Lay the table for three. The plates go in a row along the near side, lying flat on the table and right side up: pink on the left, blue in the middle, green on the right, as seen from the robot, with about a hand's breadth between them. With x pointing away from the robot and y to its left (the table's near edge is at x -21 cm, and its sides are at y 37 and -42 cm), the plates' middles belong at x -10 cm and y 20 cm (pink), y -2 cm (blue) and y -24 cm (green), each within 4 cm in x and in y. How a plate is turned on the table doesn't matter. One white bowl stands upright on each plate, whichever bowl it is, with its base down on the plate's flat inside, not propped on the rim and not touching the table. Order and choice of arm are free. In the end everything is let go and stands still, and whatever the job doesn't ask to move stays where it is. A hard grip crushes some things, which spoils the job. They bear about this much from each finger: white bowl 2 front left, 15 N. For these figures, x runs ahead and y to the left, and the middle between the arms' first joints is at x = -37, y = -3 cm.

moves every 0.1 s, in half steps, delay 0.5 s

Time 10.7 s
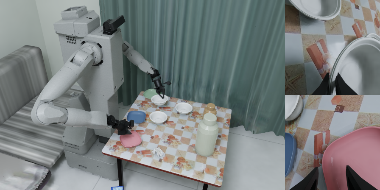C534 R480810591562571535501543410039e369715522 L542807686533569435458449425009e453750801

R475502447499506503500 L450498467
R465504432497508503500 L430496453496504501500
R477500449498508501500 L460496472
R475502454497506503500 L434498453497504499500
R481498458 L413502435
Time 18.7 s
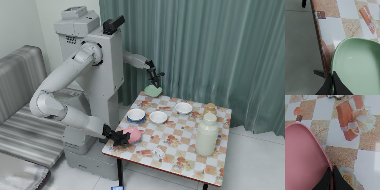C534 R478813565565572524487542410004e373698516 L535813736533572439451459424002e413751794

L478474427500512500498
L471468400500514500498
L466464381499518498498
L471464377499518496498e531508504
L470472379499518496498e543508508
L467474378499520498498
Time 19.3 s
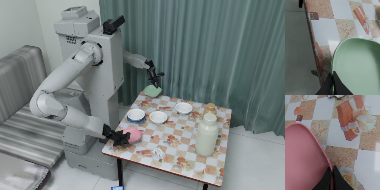C534 R478813565565572524487542410004e373698516 L533812732531572438449458425002e414752794

L475476382501518496498
L478474378500518494498e566532489
L470480375499518496498e574532486
L469484377499520498498
L483484383501518496498
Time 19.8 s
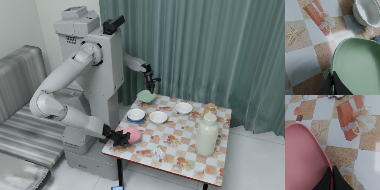C534 R478813565565572524487542410004e373698516 L521806701520572433440455434002e418755793

L480486373498516494498e597540463
R512492487500502500496 L469492365497520497498e609538459
R525484476500504500496 L469496360501520496498e616542446
R550470450498508501496 L469502349501520496498e623546428
R571458426497510499496 L462504333500524494498e631550409
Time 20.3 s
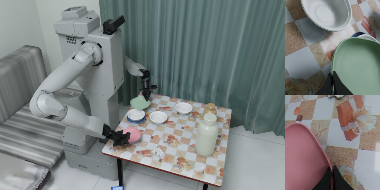C534 R478813565565572524487542410004e373698516 L511804672509573432429457444002e431763788

R585450410497512497496 L454508317499526496498e632554387
R586448408497514499496 L446514303499528496498e632556365
R580452416497514499496 L443520289498530494498e627558344
R578454421497514499496 L438528280498530494498e623554328
R558468443499510498496 L438544278500530494498e619546322
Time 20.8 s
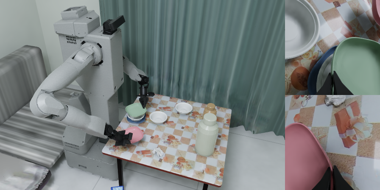C534 R484809561565572523483543411004e374698516 L503804648501572431423456453002e448771779

R541478460501506497496 L436556281500530494498e616538318
R520490480 L450570318500526494498e607522349
R506498494 L466580357500520494498e598508382
L483568404500514494498e585494423
L502550446500506494498e569488456
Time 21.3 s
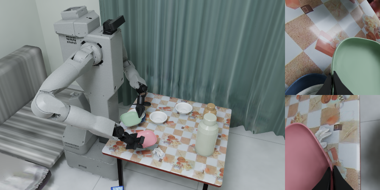C534 R503797540567572514474541413004e376700515 L495809624492572431418456463002e463779763

L517524477e552484484
L525508498
L518506504501498496518
L510504503501500497518e513494502
L507504502502500499514e513494502
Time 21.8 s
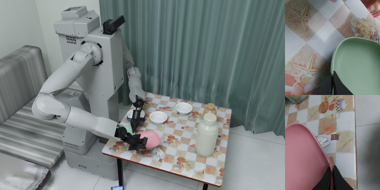C534 R507796537568572513473542413004e376702516 L484821598483571432414456475002e477783743

L509502501
L511502502
L507502502
L504502501
L506486511
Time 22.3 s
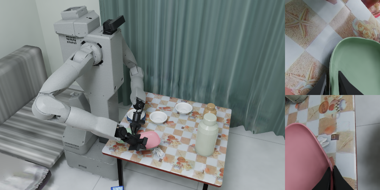C534 R507796537568572513473542413004e376702516 L485823596483571432414456476018e483781741

L511468519
L524452538500496500527
L536448553500494500527e542462557
R503500520500496500496 L556456573498488501515e547450579
R504500541500492500496 L579466591500482500500
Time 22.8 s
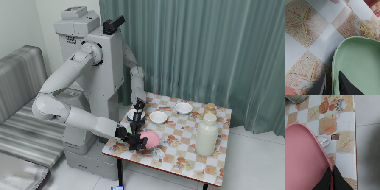C534 R507796537568572513473542413004e376702516 L486823596484572432414457475019e485780742

R508502582500486500496 L605472596501474497500
R511502613502480499496 L581484596501476502500
R514502635504478499496 L565492593499478504500e504446588
R514504640504478499496 L570494594499478504500e504444583
R518502638503476497496e507612542 L583492596501476502500
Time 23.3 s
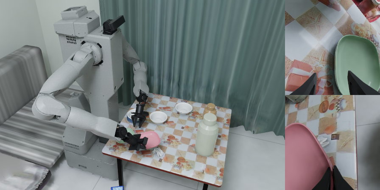C534 R507796538568572514473541413004e376705516 L495811607487570430416455470045e490773753

R521498637502476495496e513612548 L593490594500474500500
R520504639503476497496e521612552 L582496592501476504500
R520502646503476497496e532608554 L572504593502478506500
R520502650503476497496 L575502592499476504500
R521500648503476497496 L582504594501474502500e479462548
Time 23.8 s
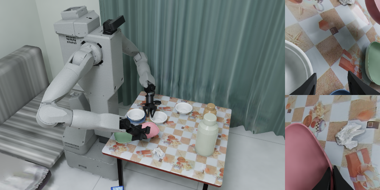C534 R509798565563574525488541409004e377722521 L518806629503569428425454453045e491761774

R521500641505476496496 L582506594501474502500e479466542
R523498634503478497496 L575512592499476504500
R521502629501478497496 L570518590500476506500
R521504630503478497496 L579514591499474504500
R521506630503478497496e575550543 L586514592499474504500
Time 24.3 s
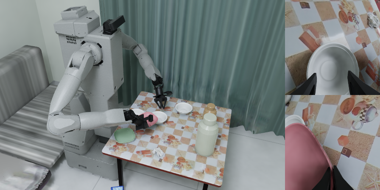C534 R511801598557574537507541409004e383746533 L542802651518568429438452438045e490749788

R521508629501480497496e583542541 L584516593499476504500
R522508628501478496496 L576520588501478502500e487494511
R526508627501480496496 L572522583501478502500e485504505
R521514630501480497496 L547528560499482504500
R514518633502478499496e592524550 L525528540500488506500
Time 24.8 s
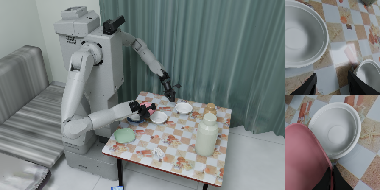C534 R514804631548573549526542413004e396765547 L564803673533567434455450426045e487741797

R512528628504480499496e594514543 L505516515
R521532613501482497496e593510545 L499506503
R526538572499488496496 L494504496
R519536542501494497496 L496504495
R507532514 L497504497
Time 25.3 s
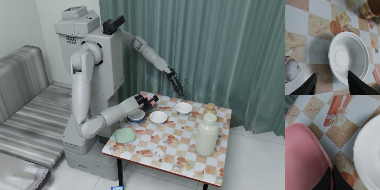C534 R517810663538573557541542419004e414775560 L584806694544568442470450419045e486738799

R503530497e520488484 L497502499
R498516501e522482479
R505504496
R513498489499502496516
R504502492499502498516
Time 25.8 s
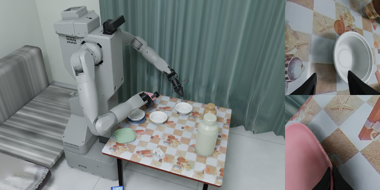C534 R519819684531572562551543425004e430777569 L584807695544568442472449419045e486738799

R501502496499500498513
R501502496
R499502496
R499502496
hold
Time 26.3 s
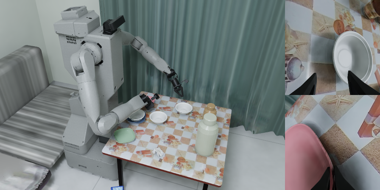C534 R519822684531572562551543425012e433776567 L584807694544568442472449419045e486738799

hold
hold
hold
hold
R499486490
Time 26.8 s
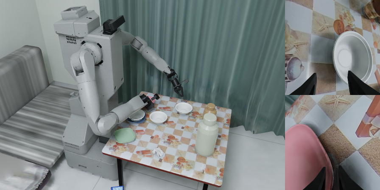C534 R519822684531572562551542425018e433775566 L584807694544568442472449419045e486738799

R495472480
R493452458501506502527
R494440436501512502527e480470444
R495448415502524499515e459468434
R495464398502532499500
R493480392505538502500
R487490398506540504500
R486496401504542505500
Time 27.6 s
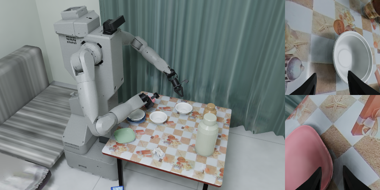C534 R519815679533571562549543424037e430773562 L584807694544568442472449419045e486738799

R485498405506540504500
R489502404506540504500e418488485
R493506398505542502500e422488490
R489512404506542504500
R482516415506538504500
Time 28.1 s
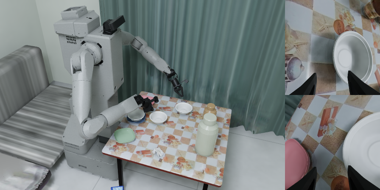C534 R520806653552569550523545414044e415767549 L584807694544568442472449419045e486738799

R486516437503526503500
R493510456503518503500
R495504480503508501500
R499500492
Re496506508
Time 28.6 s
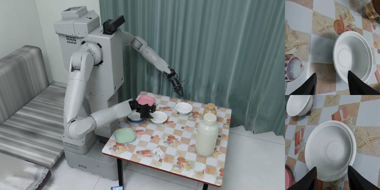C534 R520805628567567532490550414044e399763545 L584807694544568442472449419045e486738799

Re496506508
R498502505
R499500504
hold
hold
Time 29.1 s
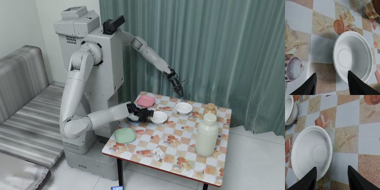C534 R519807620569568525480551417044e394761543 L584807694544568442472449419045e486738799

hold
hold
hold
hold
hold
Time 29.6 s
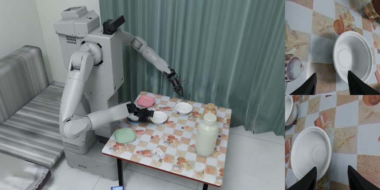C534 R519807620569568525480551417044e394762544 L584807694544568442472449419045e486739799

R510510505 L507510489
R520518510 L512518479
R540532516 L523534458
R552542522 L534540441
R549538519 L535536443
R540530516 L530528453
R526520508500500500482 L521516469497500499482
R520516503498500501482 L519508482499500498482
R512508498498502501472 L513500493499500498472
R506502500500502500483 L509496497499500498482
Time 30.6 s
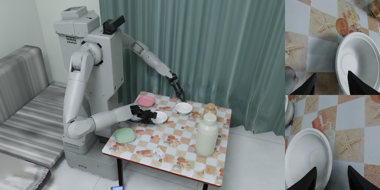C534 R525814623569568525480551417044e398767549 L588816688544569442472449418045e488747792

R502500499500500500492 L506496498499500498493
L504496499
L504494499
L504494499
R499492498 L504486499
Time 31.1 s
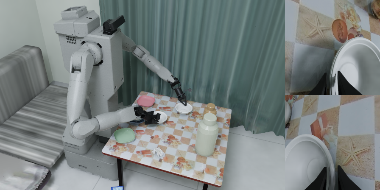C534 R530818625569568525480551417012e402770553 L591821682543568441472448419012e490754784

R499480498 L504476499
R502462499 L501460497
R502450499e496500501 L503446501
R504452494e496500501 L503452503
R501466497 L503464503e496496506
R493490505 L500482500e496504499
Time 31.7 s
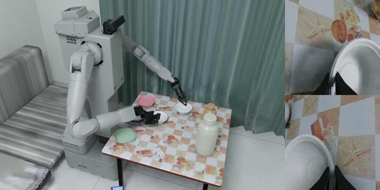C534 R530818626569568525480551416008e403770553 L591820681543568441472448419008e490753785

R493498505 L497496499
L489510498
L490508497
L495502498
L497502497
